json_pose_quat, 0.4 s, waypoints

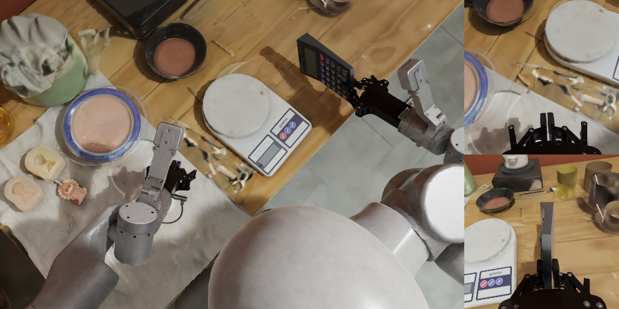R 225 -402 131, 94 4 -35, 2 -100 -7, 12. L 352 -30 98, 35 -52 -78, -84 -54 -2, 2. Camera 110 40 1067, 18 -17 -97, -69 -73 0
{"right": {"position": [0.225, -0.402, 0.131], "rotation": [0.033, -0.821, 0.011, -0.569], "gripper": 0.012}, "left": {"position": [0.352, -0.030, 0.098], "rotation": [0.153, 0.827, -0.453, 0.296], "gripper": 0.002}}

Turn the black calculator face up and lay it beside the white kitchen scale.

{"right": {"position": [0.228, -0.403, 0.136], "rotation": [0.245, -0.751, 0.327, -0.519], "gripper": 0.000}, "left": {"gripper": 0.003}}
